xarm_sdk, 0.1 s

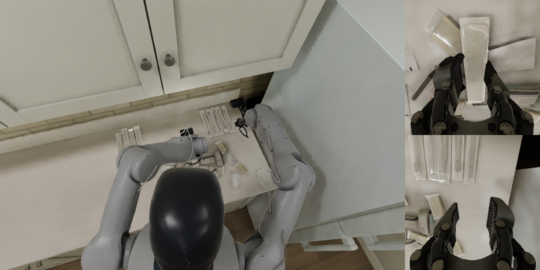R 630 -234 132, 38 17 -91, 41 -91 0, 44. L 491 18 21, 29 10 -95, 28 -96 -2, 28. Camera 22 -35 1120, 47 0 -88, 5 -100 2
right.set_servo_cartesian([630.0, -233.7, 131.7, 179.9, -24.9, 24.3])
right.set_gripper_position(310)
left.set_servo_cartesian([491.0, 17.5, 20.8, -178.9, -17.8, 16.0])
left.set_gripper_position(198)

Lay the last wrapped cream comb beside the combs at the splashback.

right.set_servo_cartesian([630.1, -233.9, 131.7, 179.9, -24.8, 24.2])
right.set_gripper_position(313)
left.set_servo_cartesian([490.7, 17.8, 23.7, -178.9, -17.5, 16.1])
left.set_gripper_position(0)
